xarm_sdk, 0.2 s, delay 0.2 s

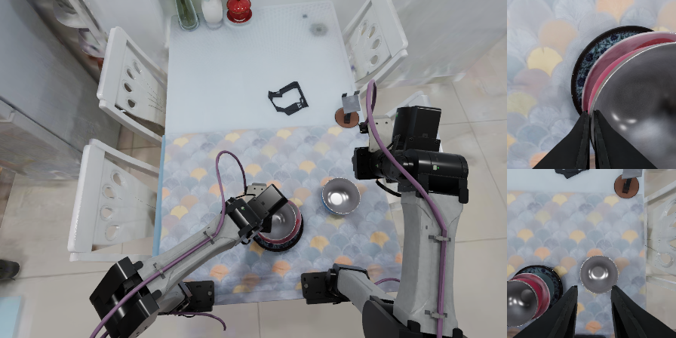R 282 -271 310, 46 1 -89, 2 -100 0, 30. L 198 -7 115, 21 -10 -97, -17 -98 6, 4. Camera 55 -5 885, 36 -1 -93, -7 -100 -2
right.set_servo_cartesian([282.0, -271.1, 309.7, -179.7, -27.3, 0.8])
right.set_gripper_position(283)
left.set_servo_cartesian([198.4, -6.9, 115.3, 176.4, -13.1, -8.8])
left.set_gripper_position(33)

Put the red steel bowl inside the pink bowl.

right.set_servo_cartesian([282.0, -270.9, 309.7, -179.7, -27.3, 0.7])
left.set_servo_cartesian([201.2, -11.2, 92.5, 175.6, -13.9, -8.6])
left.set_gripper_position(0)
